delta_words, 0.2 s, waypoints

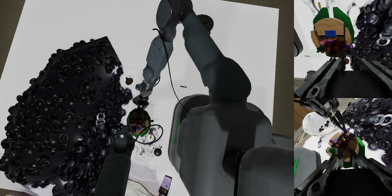R -56 973 6, -28 57 -77, -72 40 56, 15. L -111 959 -64, -1 97 24, -100 0 -4, 10. Camera 1187, 0 99 12, 100 0 0

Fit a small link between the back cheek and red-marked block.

R right 0 close 1 L left 1 down 5 near 1 tipaway 0 close 10
